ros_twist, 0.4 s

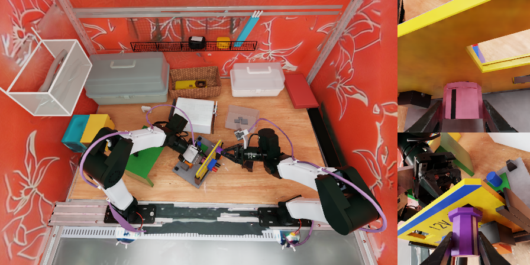R 228 -71 103, 20 92 -33, 61 -38 -70, 21. L 212 17 67, -26 -78 -56, -77 52 -37, 33. Camera -117 12 845, 51 3 -86, 2 -100 -2

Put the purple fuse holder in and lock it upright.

right_twist: {linear: {x: -0.006, y: -0.006, z: 0.008}, angular: {x: -0.65, y: -0.71, z: 0.05}}
right_gripper: {position: 0.000}
left_twist: {linear: {x: 0.000, y: 0.000, z: 0.000}, angular: {x: 0.00, y: 0.00, z: 0.00}}
left_gripper: {position: 0.000}
